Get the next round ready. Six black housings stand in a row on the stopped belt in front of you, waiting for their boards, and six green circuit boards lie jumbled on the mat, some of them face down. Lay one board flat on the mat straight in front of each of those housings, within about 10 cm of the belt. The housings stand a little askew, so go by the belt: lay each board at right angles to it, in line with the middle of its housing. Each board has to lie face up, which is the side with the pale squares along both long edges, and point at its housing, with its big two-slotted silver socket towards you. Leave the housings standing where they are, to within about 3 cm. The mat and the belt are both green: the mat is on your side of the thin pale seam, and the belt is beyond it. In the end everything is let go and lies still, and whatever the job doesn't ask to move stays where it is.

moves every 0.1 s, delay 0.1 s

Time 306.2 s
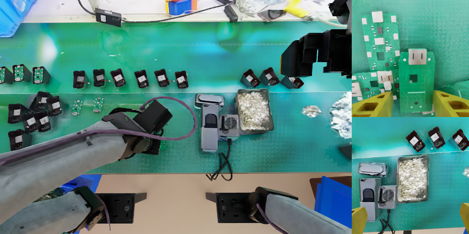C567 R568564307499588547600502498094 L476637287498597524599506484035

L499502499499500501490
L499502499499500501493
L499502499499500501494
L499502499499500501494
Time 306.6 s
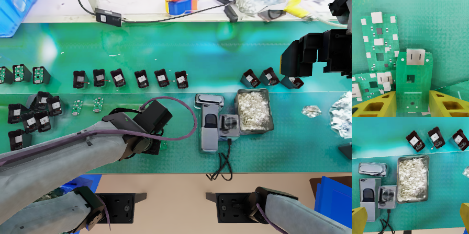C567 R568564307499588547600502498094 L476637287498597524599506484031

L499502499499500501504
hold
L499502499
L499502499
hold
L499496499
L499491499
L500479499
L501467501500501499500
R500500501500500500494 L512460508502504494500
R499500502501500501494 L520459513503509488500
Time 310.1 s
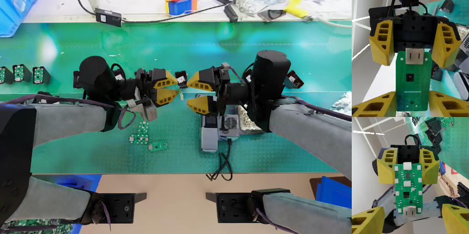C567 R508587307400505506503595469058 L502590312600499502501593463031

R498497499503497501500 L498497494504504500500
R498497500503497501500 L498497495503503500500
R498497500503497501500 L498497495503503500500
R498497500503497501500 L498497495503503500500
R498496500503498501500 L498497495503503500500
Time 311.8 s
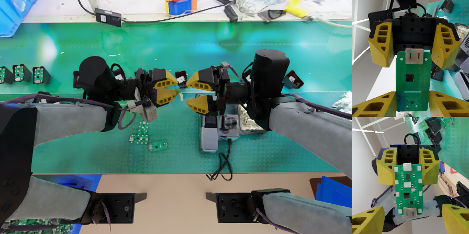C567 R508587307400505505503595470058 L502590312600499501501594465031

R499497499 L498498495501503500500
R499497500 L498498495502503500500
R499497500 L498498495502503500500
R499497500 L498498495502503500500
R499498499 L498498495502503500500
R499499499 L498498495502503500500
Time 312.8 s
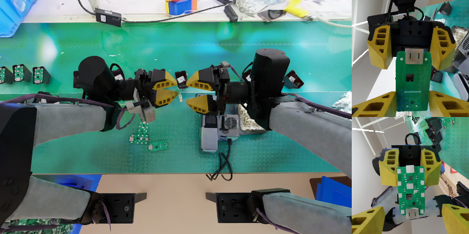C567 R508587307400505504503595470058 L502590311600499499500594466031

R499499499 L500497499
R499498499 L500497499
R497498500 L500497499
R496498501 L500497500
R492497502 L500497500
R490496503 L500497500
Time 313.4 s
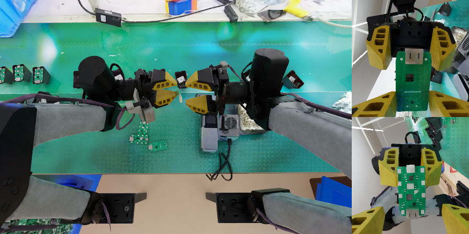C567 R507586307400505503504596471058 L502590311600499499500594466031

R488498503 L500497499
R488499503 L500497499
R489501503498503500494 L500497500
R491503503498503500494 L500497500
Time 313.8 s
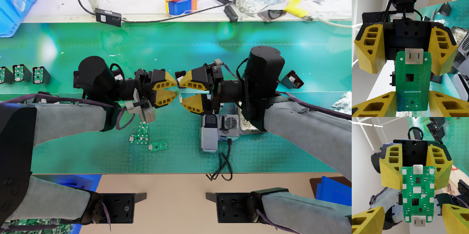C567 R504585306400504500504596473057 L502590311600499499500594466031

R494506503497504500489 L500497500
R497506503497504499489 L500497500
R499506503497504499489 L500497500
R499504503499503499489 L500497499
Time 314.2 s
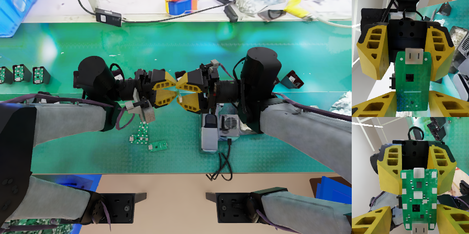C567 R502585306400504501504596471043 L502590311600499499500594466031

R499503503500503500489 L500498499
R499502503500503500489
R500501504501503500492
R500500504501503500494
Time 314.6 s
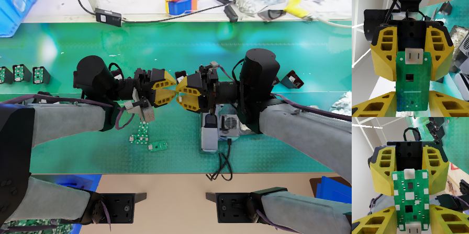C567 R501586306400504501504595469030 L501589311600499499501594467031

R500500504501503500494 L501500499500500500527
R500500504501503500494 L501500499500500500527
R500501503501503500504 L501500499499500500517
R500501503
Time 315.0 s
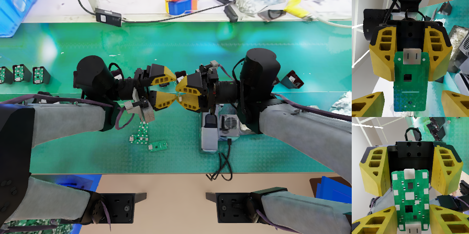C567 R501585306400504501503596471030 L501589311600499499501594467057

R500502502
R500503501
R500504501
R500504501
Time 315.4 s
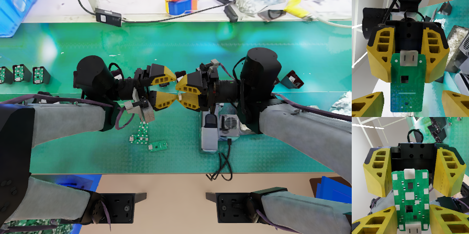C567 R501585307400504502503596472030 L501589311600499499501594467057

R500504500
R500504500
R500504500
R503504501498503499500 L496500499500498500500
R507504502498505499500 L493499499500495500500
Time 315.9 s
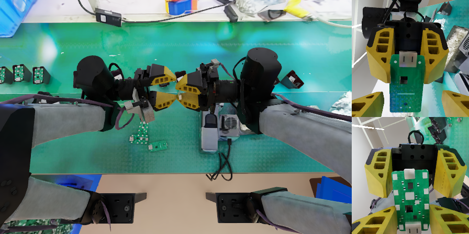C567 R501585307400504503503596472030 L501589311600499499500594467057

R515504506498511499500 L485499498500490500500
R522503508498516499500 L477498499501484500500
R516504522499520496500 L472499509496480500500
R506505533499521492500 L473501518492478500500
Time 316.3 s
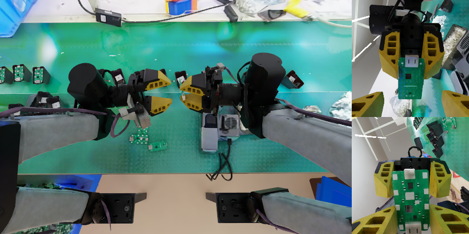C567 R506587309401506515501595469030 L496589308600499509504594465057

R484521549498520481500 L471505537479473500500
R468535559496519471500 L467511550467469499500
R459557555497515457500 L456518558456462498500
R463577544496513445500 L447521563450457497500
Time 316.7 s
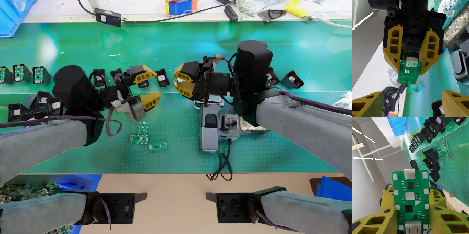C567 R497590322406521527511594468030 L488591317595504532514585449057

R476587521499505433500 L437527554446454497500
R488589504501498424500 L431532543444452496500
R506578486504487420500 L426537525444451496500
R519568475505479417500 L424539510444450496500
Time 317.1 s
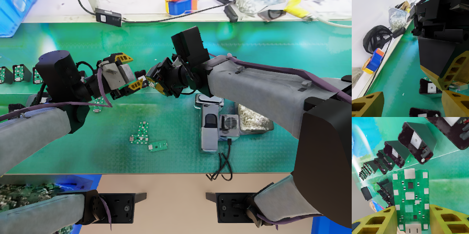C567 R480610330432567529560574470030 L470596332573525563545552427057

R532553473505478427500 L423537491446449497500
R538541476504478437500 L423534477448449498500
R541533485501485455500 L426528459450449500500
R535527496500491469500 L428524446451449501500
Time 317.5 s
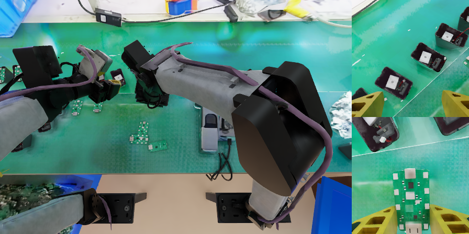C567 R479626321482595524598520495030 L445607330536563568584510447057

R528523503500496481500 L438516436455453503500
R519521505500498488500 L445509431459457504500
R514518505500499492500 L461504441468468504500
R512518505500500494500 L472500454476476504500
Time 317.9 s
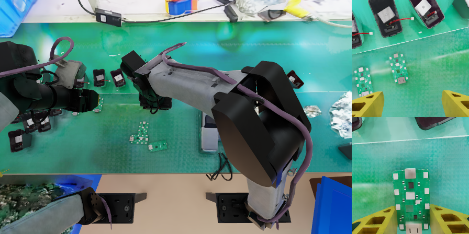C567 R482631321492597524600509499030 L430610314511586550598497482057

R512515504500500494500 L484499472485486503500
R512513502500501494500 L490497485492492503500
R513511500499501494500 L492494495497496503500
R513511499499501494500 L493493501500498503500
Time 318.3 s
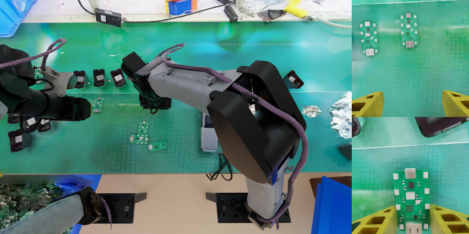C567 R482633323492596525600509499030 L426612304504594534600497498057

R513511498498501494500 L494492504502499503500
R513511498498501494500 L494491505502499502500
R513511498498501494500 L494491505503499502500
R513511498498501494500 L494491505503500502500
R513511498498501494500 L494491505503500502500
R513510498498501494500 L495492506503500502500
R513511498498501494500 L495492506502500502500
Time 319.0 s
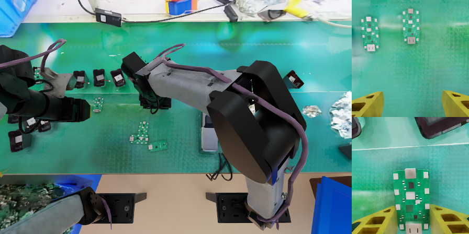C567 R482633323492596526600508499030 L425612304503594533600497499057

R513510498498501495500 L495492506502500502500
R512508498498500495500 L495492506502500502500
R511507498498500495500 L495492506503500502500
R509506499499500496500 L495492506503500502500
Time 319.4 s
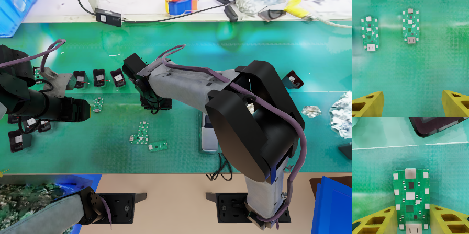C567 R483634323493597525600507499030 L425612304503594533600497499057

R509506498499500496500 L495494505502500502500
R509506498499500496500 L495494505
R509506498499500496500 L496494504
R509505499499500496500 L496495504
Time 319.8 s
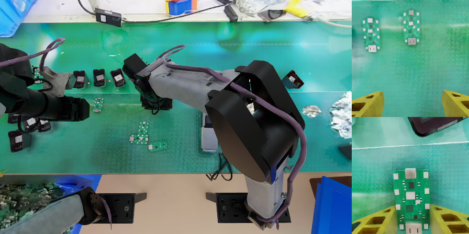C567 R483634323494597525600507499030 L425611304503594534600498499057

R508505499499500496500 L496496504
R507504499499501497500 L496496504
R507504499498501497500 L496496504
R507504498498501497500 L496496504
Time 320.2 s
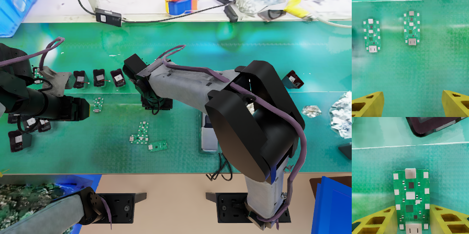C567 R484634323494597525600506499030 L425611304503594534600498499057

R507504498498501497500 L496496504
R507504498499501497500 L496496503
R507504499499501497500 L497497502
R507504499499501497500 L498499501
R506504498498501497500
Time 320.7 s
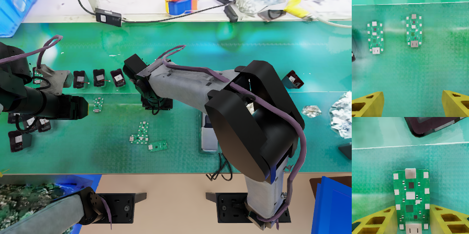C567 R484635323495597525600506499030 L424610305502594535600499499057

R506504498498500497500
R506505498498501497500
R507506498498501498500
R508508498499502498500
R509511498499503498500
R508510498499503498520
R506507500499503498520
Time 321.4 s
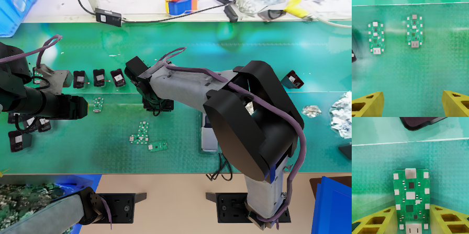C567 R485637322496597524600505499033 L424610305501594535600499499057

R505504501500503498513
R505503501499503498500
R505492501499503499500 L504501499500502500500
R505482500499503499500 L507502498500505500500
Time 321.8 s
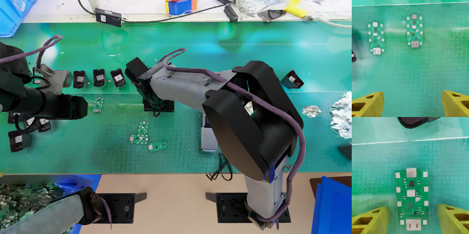C567 R485637322496597525600504499049 L424610305501594535600499499057

R508469499 L525506491498517501500
R509457500 L542509483497528501500
R526450494 L566515472495543502500
R542444489502502501500 L579519463493552502500
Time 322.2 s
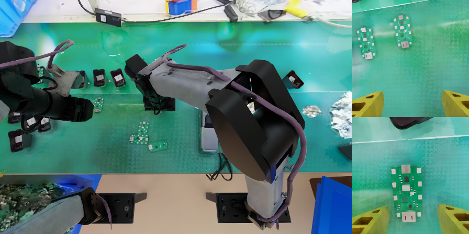C567 R488632321498597522600502497049 L433611303506594534597502476057

R563446481503501501500 L586522459492559502500
R577454474 L586523457492560502500
R583462470501498500500 L582523457492559503500
R582465470501496500500 L579522457493557503500
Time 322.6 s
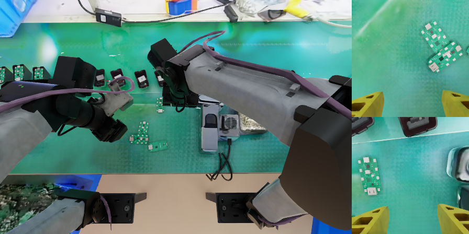C567 R507618317498596526600504494049 L458615294518596522569503428057

R579466469502495500500 L562523464493547502500
R578467468502493499500 L547525471494537502500
R575469468502493499500 L527524483496522500500
R572472467502492498500 L516524489498512499500
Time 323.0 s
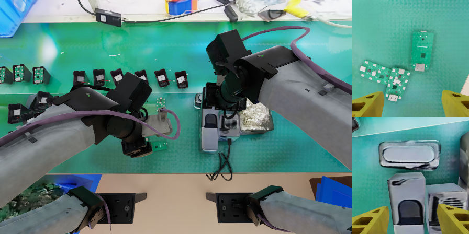C567 R538606309499595532600504491049 L479622285521598505523501403057

R555479471500491498500 L507525491498506499500
R539485474499490498500 L504526491497503499500
R517496482498490500500 L503522492497502499500
R504502487498491501500 L503518493498502498500
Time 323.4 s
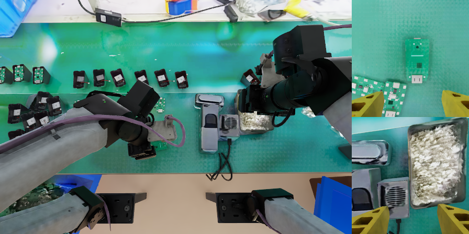C567 R556600304502594534600501492049 L480627284521598505519501402057

R497505490499493502500 L503512493498502498500
R496505493499496502500 L503509492498502498500
R497501495501498502500 L502508491497502499500
R497498498502498502500 L501508490496501499500
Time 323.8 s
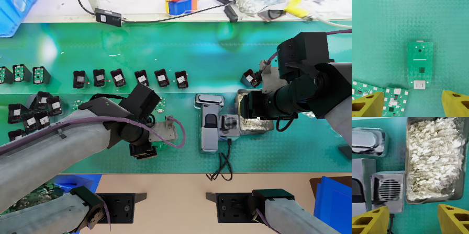C567 R556603301501595531600500498049 L480629285522597506519502402057

R497496499502499502500 L501508489496501499500
R497495499502499502500 L501508489496501500500
R497495498502499502500 L500508488496501500500
R497495498502499502500 L500508488495501500500
R497495498502499502500 L500508488495501500500
R497495498502499502500 L500508488496501500500
R497495498502499502500 L500508488496501500500
R497496498502499502500 L500508489496501500500
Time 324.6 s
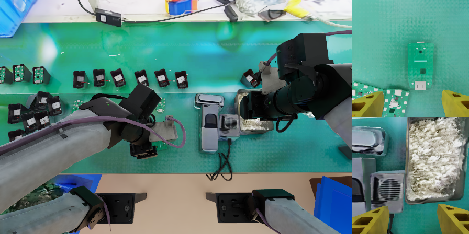C567 R556603301500595531600500498049 L481629285522597506519502402057

R498498499 L500508489496501500500
L500507489496501499500
L500507489496501500500
L500508489496501500500
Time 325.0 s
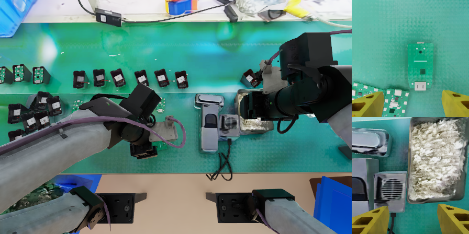C567 R556602301499594533600501499049 L481629285522597506519502402057

L500508489496501500500
L500508489496501500500
L500508489496501500500
L500508488496501500500
L500506490496501499500
L501503493497500499500
L501502496
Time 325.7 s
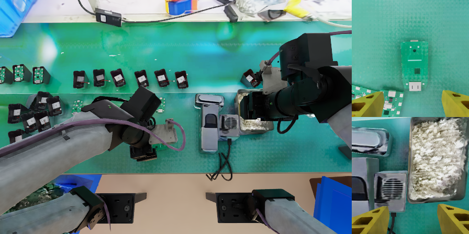C567 R556602301499594533600502499049 L480630283521598504518500402057

L501502496
L501502496
L501502496
L501502496
L501505496
L502508497497500499500
L502515497497500499500
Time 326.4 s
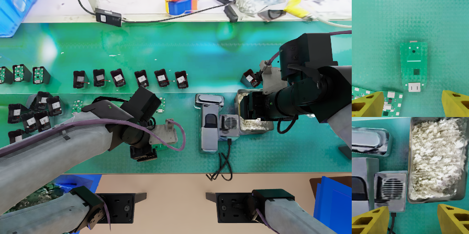C567 R556602301499594533600502499049 L481631283522598504518500402057

L503519499497500499500
L503518499
L503514500
L503509501
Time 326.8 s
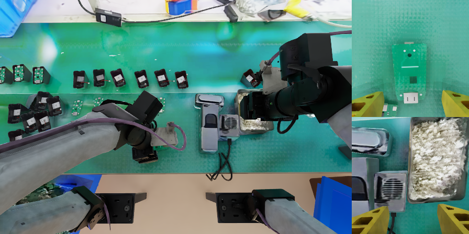C567 R556602301499594533600502499049 L481636282521598500517497402057

L503507501
L502506500
L501505499
L501505498499500499494
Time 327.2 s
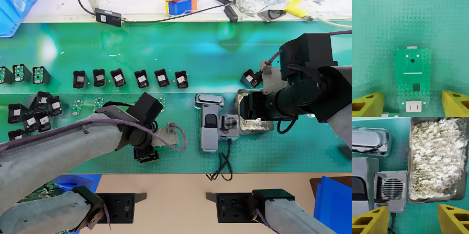C567 R556602301499594533600502499049 L481638283522598502517498402057

L500505497499500499494
L499505496498500500489
L498505496498500500489
L498505495498500501489
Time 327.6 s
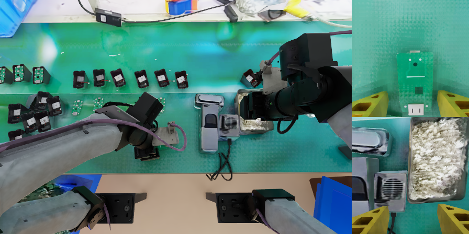C567 R556602301499594533600502499049 L482638284523597503517499402046

L497506495498500501489
L497506495498500501489
L496506495498500502489
L496506494498500502493
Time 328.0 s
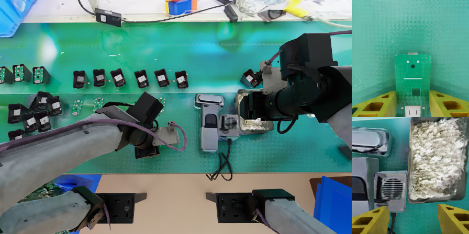C567 R556602301499594533600502499049 L483638284524597503517499401031

L496506495498500502495
L495500495498499502495
L495494495498499502495
R498500502501501502509 L496481495498499502504
R497501505502502503509 L496469496
R486504522508508513505 L504459504500493496500
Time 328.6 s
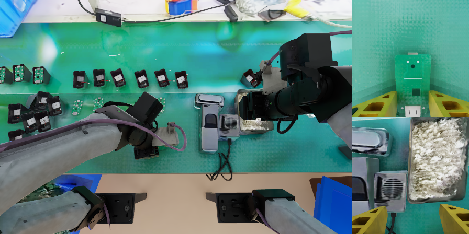C567 R555602301498594533600502499055 L482637283523597501517497402030

R476505538514513523500 L510455511501487492500
R459501557521518540500 L523465521498471480500
R447493571527521553500 L533473530495459470500
R439478570528519564500 L541474542490449457500
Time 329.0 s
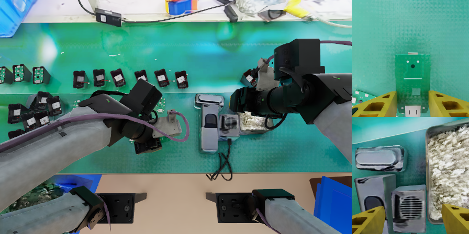C567 R549607310483589542596524489057 L486626287532594507531496405030

R435464564527514571500 L548468551488444447500
R436448543523504572500 L546459550483448441500
R438437525520494572500 L544449548481453437500
R444432499514484565500 L536437541477463436500
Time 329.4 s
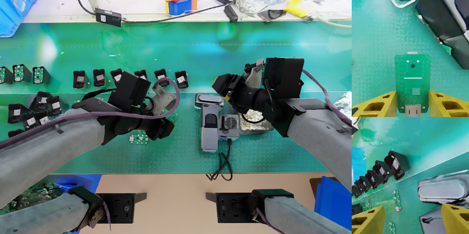C567 R533607323445556562560578483057 L496621299563575523567463435030

R450433478511475558500 L529430533476471436500
R457439466508471545500 L518425520474482439500
R464449460506469534500 L511423509473491441500
R468458468506471521500 L504427497474500448500
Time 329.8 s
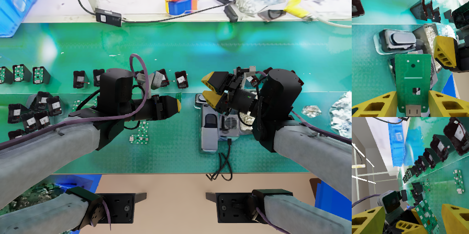C567 R519595317414512550508599491057 L503604309588534535543412477030

R470469476506474513500 L499432488477506455500
R471478484505478507500 L497445483483509466500
R474482491505481504500 L496456483488510476500
R481482497506486503500 L497471488495508485500
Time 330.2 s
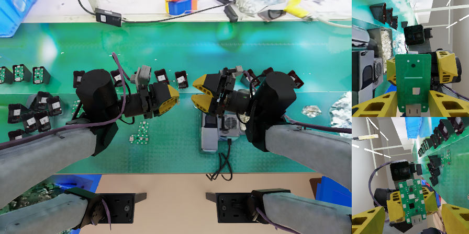C567 R512591312405503531500600491057 L502592306595508529509400498030

R487484499506490502500 L498484492499505491500
R493487499505494502500 L498494496501502495500
R495488499504496501500 L498498498502501497500
R495489500504498501500 L498496500503500497500
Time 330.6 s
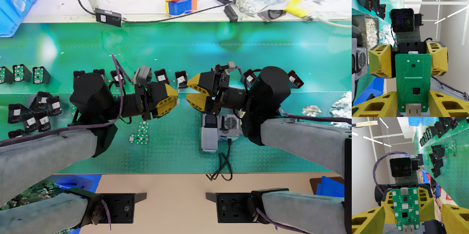C567 R509590311403501523499600493057 L502589304597501523501400504030

R496489501504498501500 L498494501504500498500
R496489502504498501500 L498494501504499498500
R496489502504499501500 L498494501504499498500
R496489502504499501500 L498494501504499499500
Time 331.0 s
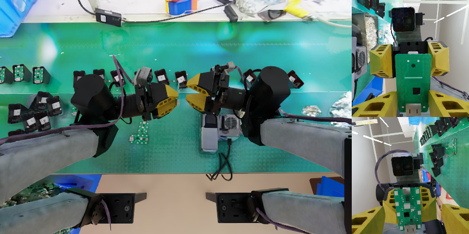C567 R509590311402501522499600493057 L502589304597500523500400503030

R496489502504499501500 L498495501503499499500
R497489502504499501500 L498495501503499499500
R497489502505499501500 L498495501503499499500
R497490502504499501500 L498495501503499499500
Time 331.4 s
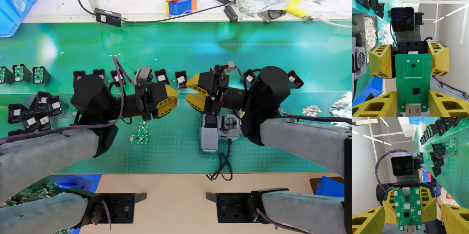C567 R508589311402500522499600493057 L502589304597500523500400503030

R497492502504499500500 L498495501503499499500
R497492502503499500500 L498495501503499499500
R498493502503499500500 L498495501503499499500
R498494502503499500500 L498496501
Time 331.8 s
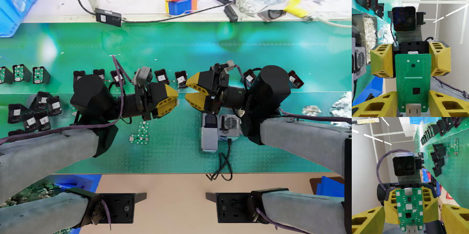C567 R508589311402500522499600494057 L502588304597500523499400502030

R498494501 L499497500
R498494501 L499498500
R498494501
R498494501
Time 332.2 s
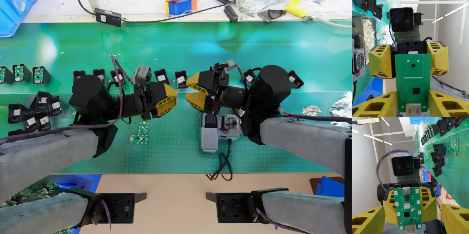C567 R508589311402500522499600494057 L502588304597499523499400501030

R498494501
R498495501
R499497500
hold
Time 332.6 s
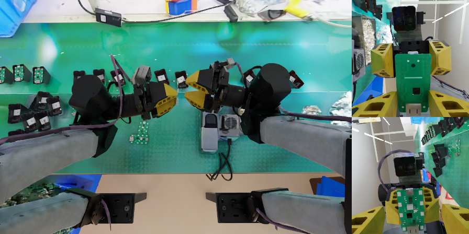C567 R508588311402499521498600495057 L502588304597499523499400501030

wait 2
R498498500
R497498500502500500500
R492498501503500500500
R489497502504501500500
R487497503504501500500
